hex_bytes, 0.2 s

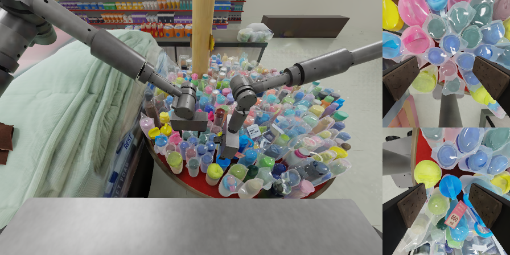R 144 516 309, -3 100 5, 21 -4 98, 60. L -6 518 404, 1 98 18, 100 0 -4, 78. Base. Head 0 49. Camera 751, 0 75 66, 100 0 0

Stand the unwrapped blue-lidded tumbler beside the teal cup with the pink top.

78F84D7E68357B96883ED800800800800800800006800800800800800
